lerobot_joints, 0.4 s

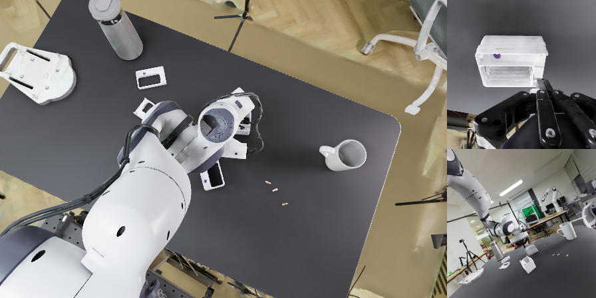R joints -23 32 20 -122 10 171 -39, 654 -25 82, 34 15 -93, -38 93 1, 4. Camera 400 -163 964, 18 9 -98, 47 -88 0
{"j1.pos": -23.1, "j2.pos": 31.9, "j3.pos": 19.9, "j4.pos": -121.5, "j5.pos": 9.6, "j6.pos": 170.6, "j7.pos": -39.3, "grip.pos": 5}

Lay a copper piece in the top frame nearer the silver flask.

{"j1.pos": -22.8, "j2.pos": 32.8, "j3.pos": 19.7, "j4.pos": -121.3, "j5.pos": 8.8, "j6.pos": 171.4, "j7.pos": -39.5, "grip.pos": 1}
